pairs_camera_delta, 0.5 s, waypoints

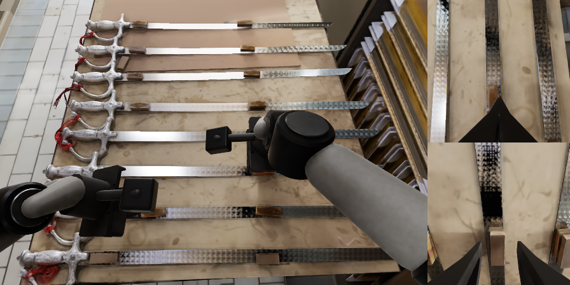R 92 38 551, -4 42 90, 3 -90 43, 35. L -120 118 466, 55 36 75, -4 91 -40, 0. Camera 552, 0 -45 -89

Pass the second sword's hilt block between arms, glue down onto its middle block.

R: position x=+3 y=-5 z=-26 rotation rx=-0.1 ry=-2.2 rz=+1.1 grip=+1 | L: position x=-10 y=+12 z=-10 rotation rx=-3.1 ry=-19.8 rz=+4.6 grip=+31
